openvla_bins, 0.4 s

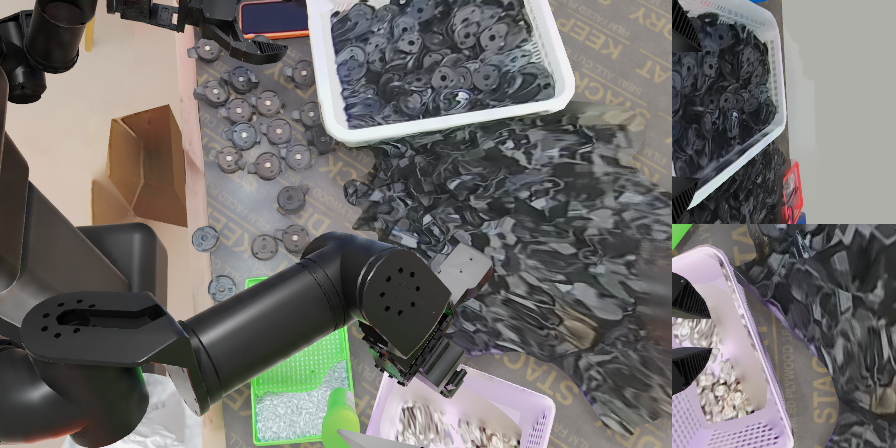R 133 206 930, 23 45 86, 76 47 -45, 24. L -55 -294 1034, 96 16 22, -7 93 -36, 94. Camera 1071, 0 -36 -93

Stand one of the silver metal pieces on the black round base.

145 162 143 126 130 124 62 128 128 128 128 128 128 255
